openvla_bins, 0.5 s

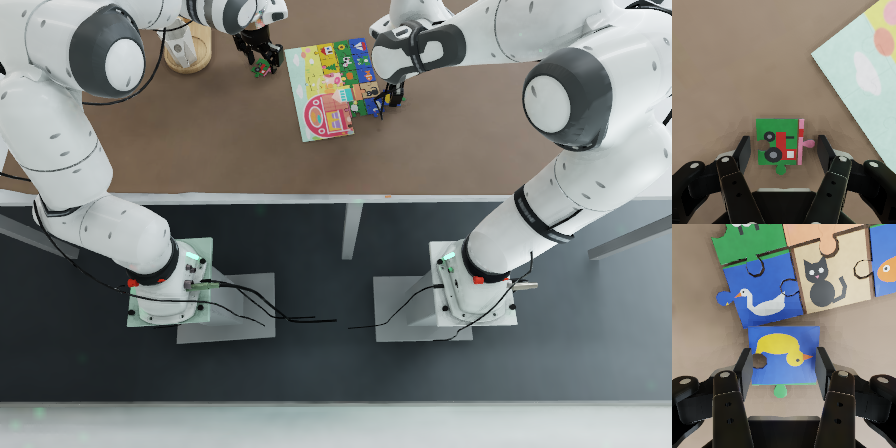R 157 -352 1065, 0 35 94, 5 -94 35, 51. L -210 -455 1118, -2 33 94, 90 42 -14, 70. Camera 913, 1 -33 -94

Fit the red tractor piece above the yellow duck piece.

123 134 125 124 157 194 120 129 129 128 128 129 128 204
